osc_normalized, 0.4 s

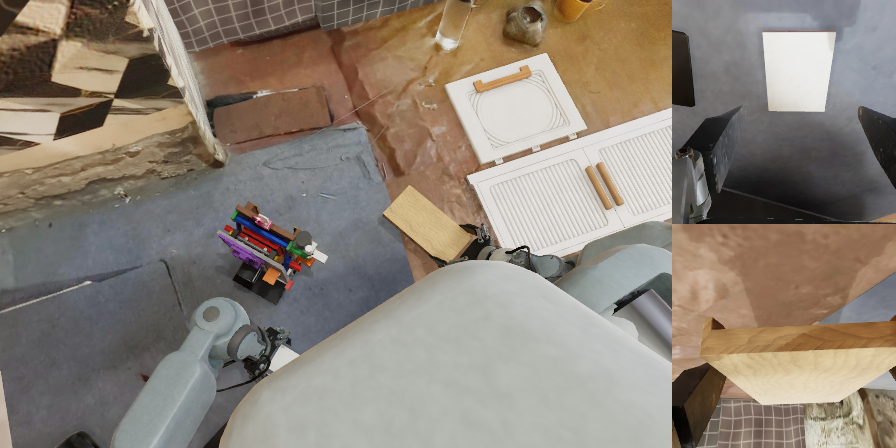R 225 -345 74, 67 20 -71, -28 96 0, 95. L 192 101 80, -23 -12 -96, 47 -88 0, 72. Camera 98 18 1202, 25 -15 -96, -52 -85 0

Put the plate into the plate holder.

[-0.011, 0.006, 0.212, 0.175, 0.215, -0.170, -0.64, -0.047, -0.014, -0.246, 0.013, -0.019, -0.001, -0.42]
